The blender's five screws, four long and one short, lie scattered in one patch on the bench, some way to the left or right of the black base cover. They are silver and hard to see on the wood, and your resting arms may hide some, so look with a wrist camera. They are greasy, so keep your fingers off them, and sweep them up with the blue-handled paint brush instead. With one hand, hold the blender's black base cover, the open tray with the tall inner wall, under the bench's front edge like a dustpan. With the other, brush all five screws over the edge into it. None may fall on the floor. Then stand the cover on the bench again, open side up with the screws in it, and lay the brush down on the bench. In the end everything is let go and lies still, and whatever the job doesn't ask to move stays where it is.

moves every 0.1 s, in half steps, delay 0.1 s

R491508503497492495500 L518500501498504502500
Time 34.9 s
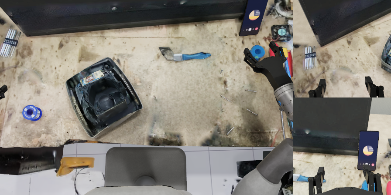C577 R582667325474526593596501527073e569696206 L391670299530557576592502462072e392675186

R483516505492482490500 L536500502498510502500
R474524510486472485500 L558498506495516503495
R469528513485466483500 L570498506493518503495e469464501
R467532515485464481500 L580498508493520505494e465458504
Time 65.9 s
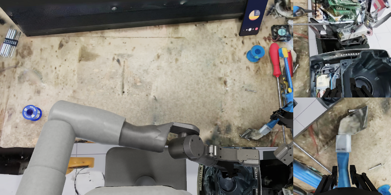C577 R606703274488598515417482553024e626619189 L576707238575562477486481403016e448662269

R490504462498494500490e492478476
R490504462498494500490
R494502477
R498502489
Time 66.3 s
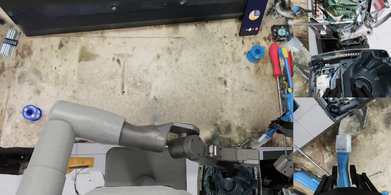C577 R604703267488598514415482550024e624615184 L576707238575562477486481403016e448662269

R501502496
hold
hold
hold
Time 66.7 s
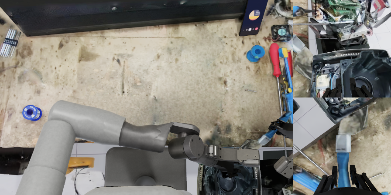C577 R604703267488598514415482550024e624615184 L576707238575562477486481403016e448662269

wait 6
R501482516
R502462533
R513468579504504499490
R525484612507508497490
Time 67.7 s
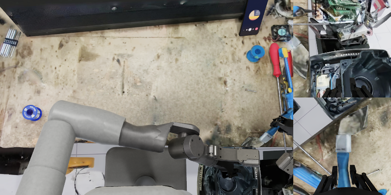C577 R605700271488598513416483551024e625617188 L576707238575562477486481403016e448662269

R528492631508510499490
R531492637508512499490
R531492637508512499490
R529492637508512499490
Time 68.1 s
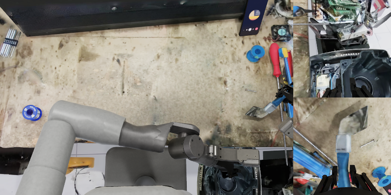C577 R612698300491598519420481557024e627624209 L576707238575562477486481403016e448662269

R526494620508510499490
R521492603506508501490
R515502568504506501490
R507512540e489518531
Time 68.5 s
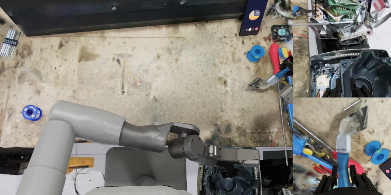C577 R616698318492597522423480560024e625629224 L576707238575562477486481403016e448662269

R501520506
R493524484
R491516468
R489506459
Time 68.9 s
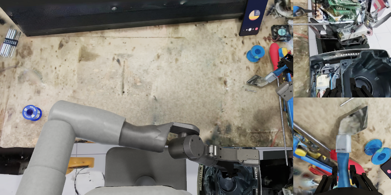C577 R616702318492597524423479561024e625630224 L576707238575562477486481403016e448662269

R488502453498500500490
R485502449496500501490
R483504444496498501490
R484504440
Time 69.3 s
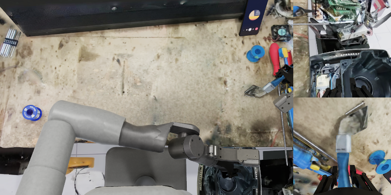C577 R613702308492597522423480561024e627627216 L576707238575562477486481403016e448662269

R483502436498498502490
R483502434496496501490
R483502434
R483502434496498501490
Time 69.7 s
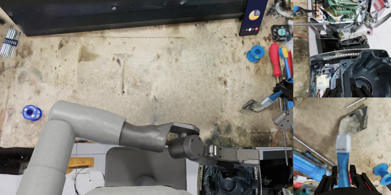C577 R610703297491598520422480560024e628624207 L576707238575562477486481403016e448662269

R483502432
R483502434496496501490
R485504436
R488504443498498500490
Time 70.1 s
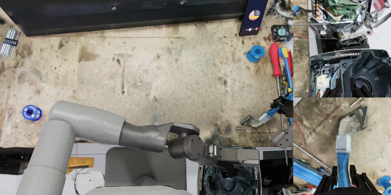C577 R607703282489598517421481558024e627618196 L576707238575562477486481403016e448662269

R489502447496498499490
R488502451
R489500458
R493500460498498502490
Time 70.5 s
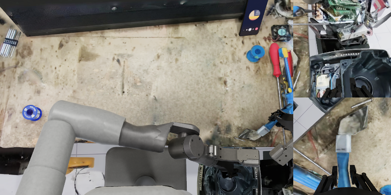C577 R605703273489598515420482558024e625614189 L576707238575562477486481403016e448662269

R492500462e488474474
R492502462e486472473
R496502477
R499500494
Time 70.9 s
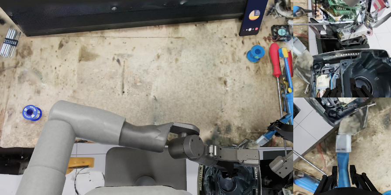C577 R603704266489598514420482557024e623610184 L576707238575562477486481403016e448662269

hold
hold
hold
hold
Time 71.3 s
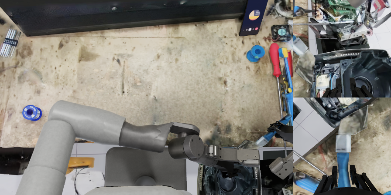C577 R603704265489598514420483557024e623610183 L576707238575562477486481403016e448662269

hold
hold
hold
R497484518 L486496489498498502490
R494468537 L470494476495496503490
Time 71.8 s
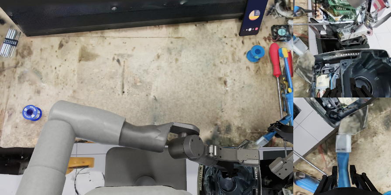C577 R603703266489598514420483557024e623611185 L575707238575563478487481403016e447662269

R481472564495508505490 L459490467493496505490
R470484578490518510490 L457488464491496505490
R464502581485524514490 L472462475493498505490
R463512573483528515490 L482442485495498505490e501508494
